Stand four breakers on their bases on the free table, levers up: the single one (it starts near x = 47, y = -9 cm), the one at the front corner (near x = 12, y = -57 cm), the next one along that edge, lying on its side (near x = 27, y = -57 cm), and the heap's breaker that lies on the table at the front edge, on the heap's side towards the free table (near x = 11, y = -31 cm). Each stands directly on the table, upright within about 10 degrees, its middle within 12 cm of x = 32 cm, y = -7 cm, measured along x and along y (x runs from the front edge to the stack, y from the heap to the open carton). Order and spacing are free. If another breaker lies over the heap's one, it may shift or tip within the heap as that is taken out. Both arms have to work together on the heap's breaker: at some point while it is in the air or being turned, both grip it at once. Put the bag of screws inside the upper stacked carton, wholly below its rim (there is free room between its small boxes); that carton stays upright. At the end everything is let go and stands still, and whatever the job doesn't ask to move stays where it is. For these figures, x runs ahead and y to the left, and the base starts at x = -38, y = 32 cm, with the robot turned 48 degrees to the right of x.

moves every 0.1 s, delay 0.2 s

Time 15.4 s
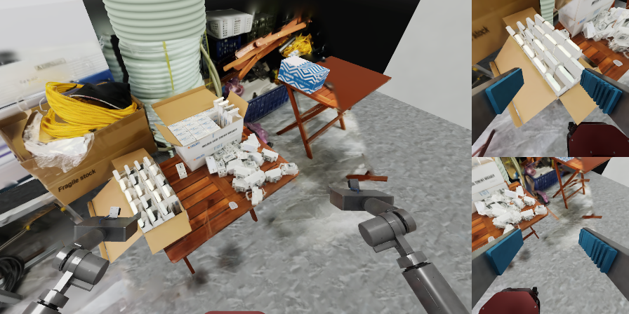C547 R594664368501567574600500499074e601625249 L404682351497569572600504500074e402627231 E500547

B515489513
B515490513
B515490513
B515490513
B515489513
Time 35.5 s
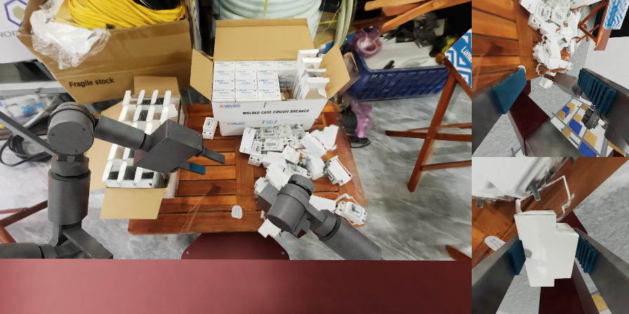C562 R532676290500600497575498434049e575618248 L487630315570571506571430508068e422616262 E500562

R481483508487530504490e488488527
R481484509487530505490e495489527
R482484510488529505490
R482485509488529504490
R481485508487529504490
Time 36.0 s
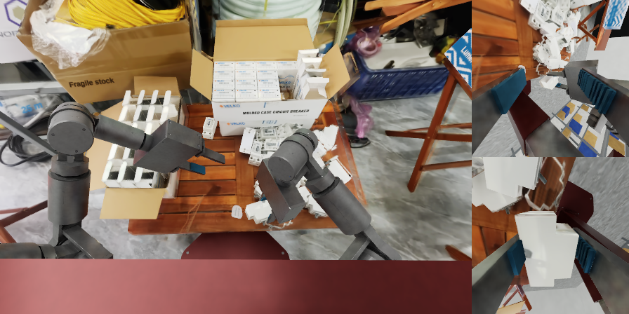C562 R522664295484596478526482405049e567612260 L487630315570571506571430508068e422616262 E500562

R482484509487529504490
R482484509488529504490
R482485509488530505490
R482485509487530505490
R482485509487529504490
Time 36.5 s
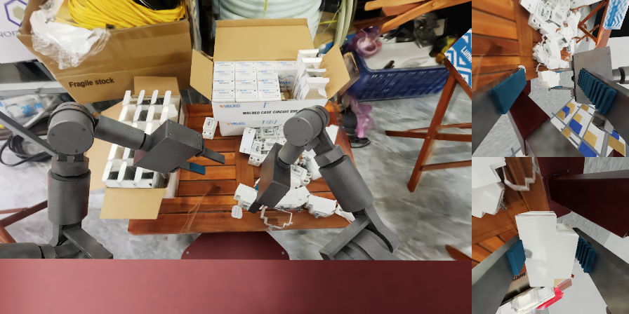C562 R513656299463588470477461411049e565609266 L487630315570571506571430508068e422616262 E500562

R483485509488529504490
R483485508488530504490
R482486508488530505490
R482486509488529505490
R485487508489525504490e504506490
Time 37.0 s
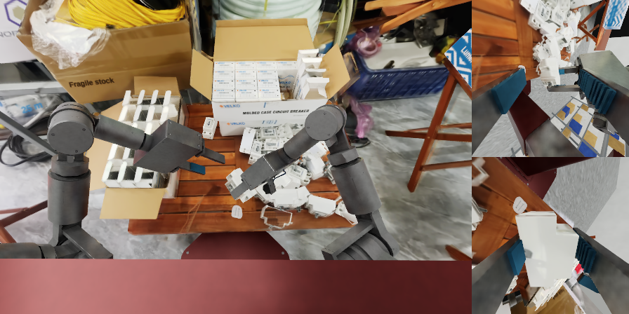C562 R503647304441578479438440450049e566610263 L487630315570571506571430508068e422616262 E500562

R487489507490522503490
R491493504493516502490
R493495502496511502490
R497498502498506501490e508503499
Re508502503
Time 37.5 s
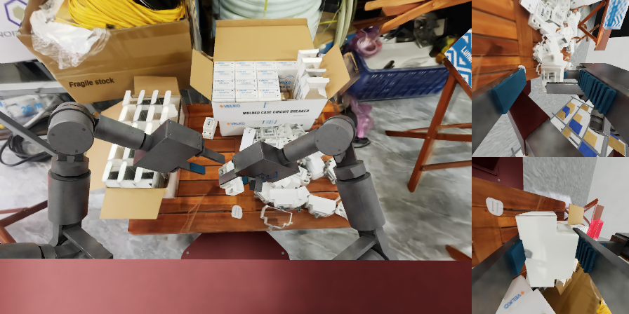C562 R496641307430571493430429490049e566613258 L487630315570571506571430508068e422616262 E500562

hold
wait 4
B506500500
B511501500
B516501500
B518502500
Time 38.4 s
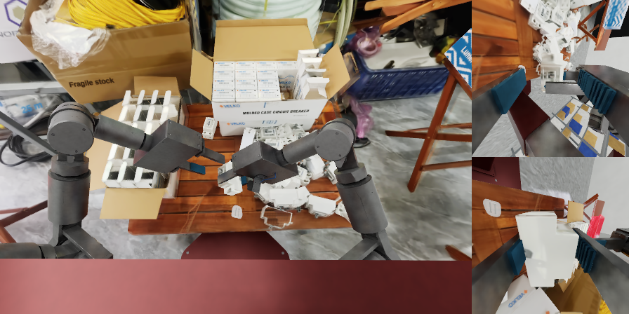C562 R495641307430571494430429493049e568614257 L487630315570571506571430508068e422616263 E500562

B518501500
B518501500
B518501500
B518502499
B518502499
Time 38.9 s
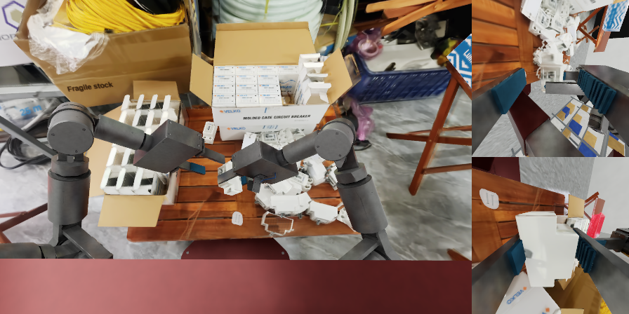C562 R495641307430571494430429493049e568614257 L487630315570571506571430508068e422616262 E500562

B518502500
B518501500
B519501500
B519501499
B519501499
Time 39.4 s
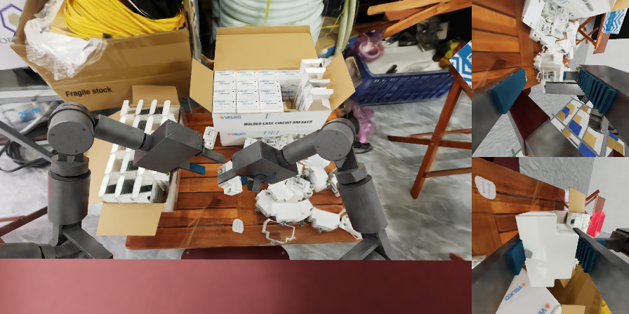C562 R495641307430571494430429493049e568614257 L487630315570571506571430508068e422616262 E500562

B518502500
B518502500
B518502500
B518501500
B518501500
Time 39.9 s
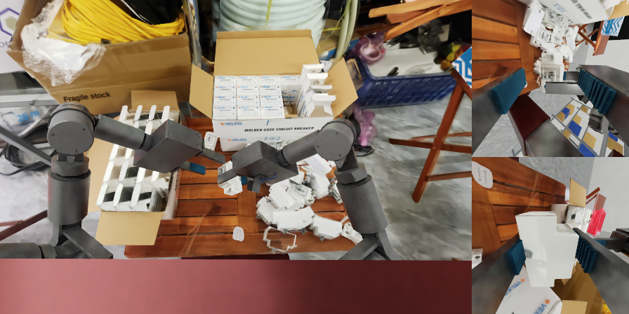C562 R495641307430571494430429493049e568614257 L487630315570571506571430508068e422616262 E500562

B518501499
B518501499
B518501500
B513501500
B508501500
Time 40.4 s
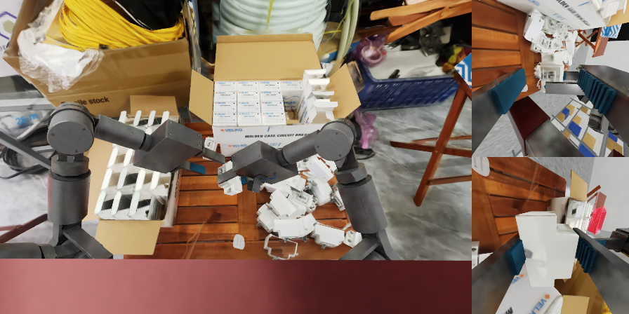C562 R495641307430571494430429493049e568614257 L487630315570571506571430508068e422616262 E500562

hold
hold
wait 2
L507506503
L513513506501500499500
L517517505e489503499
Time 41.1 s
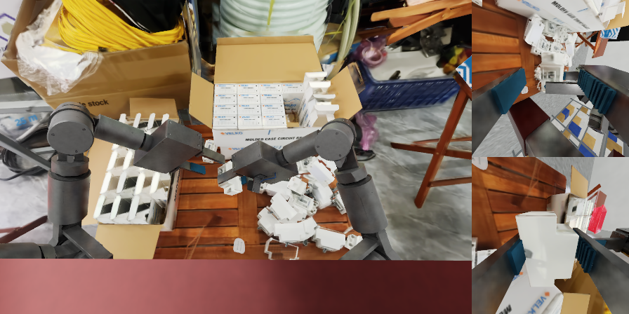C562 R495641307429571494430429493049e568614257 L487630315570571506571430508068e422616262 E500562

L519519503e487502501
L515517502
L512513501
L507506500500500499460
L502501500500500500460e493500504
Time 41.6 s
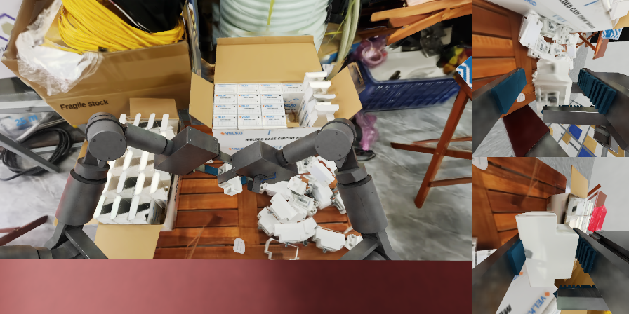C562 R495641307429571494430429493049e568614257 L496640318570571507570429508068e419617262 E500562

L500500500500500500460e492499505
L500501500500500500463
L500501500500500500463
L500500500500500500463
hold
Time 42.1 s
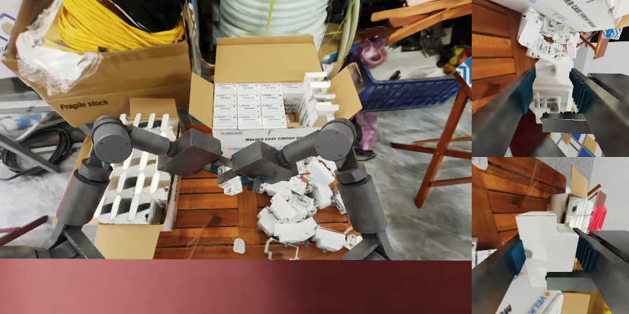C562 R495641307430571494430429493049e568614257 L497640318570571507570429507038e418617262 E500562

hold
hold
hold
R500500500500500500518
R500500500500500500518
R500500500500500500510
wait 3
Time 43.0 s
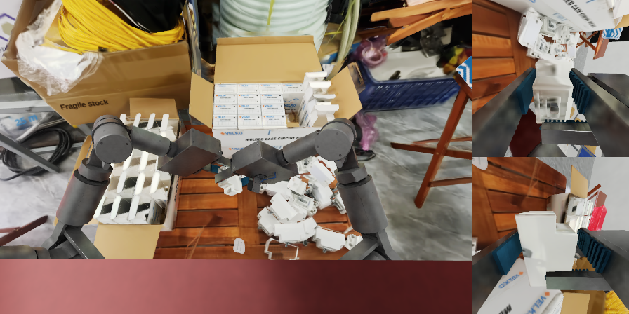C562 R495641307429571494430429493067e568614257 L497640317570571506570429507038e418617262 E500562

R508493500
R516485500
R521492488494510491500 L492507500500501500490
R524501476488520484500e505504493 L484515499500502501490e477501500
R515516468485523481500e502505486 L481512498505513507490e475492519
R508530464484525478500 L481507497509524512490
R504531462484526478500 L484500499510526514490
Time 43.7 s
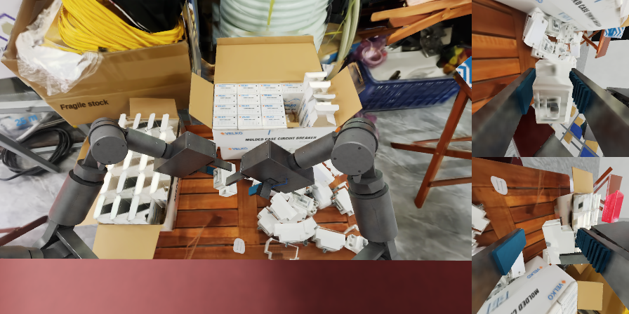C562 R504638301441581498420442518067e569614256 L492644317569572504572431502038e413616263 E500562

R504531462483526478500 L486497499510527515490
R503537465485523480500e500500499 L488496499511528514490
R501542467487520482500 L488496499511528514490
R499544476491513488500 L487497499511528515490
R496542484496507494500 L487496499511528515490
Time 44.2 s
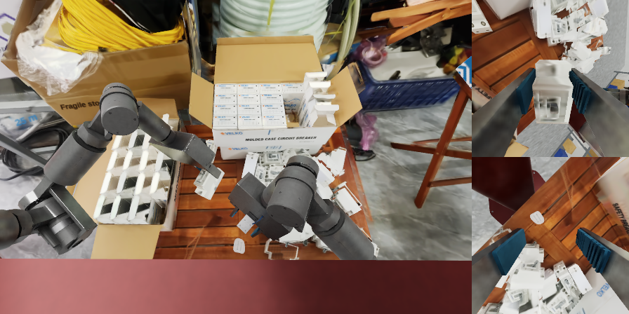C562 R507657281476597490428489568067e565614250 L484644316545589489575456451038e410604282 E500562

R496532491498504497500e510504501 L488496500510528515490
R497522495e513503509 L488496500510528514490
R499510499 L489497500510525513490e517491506
R500502500 L490498500509522512490e518497501
Re509500511 L494498499506515508490
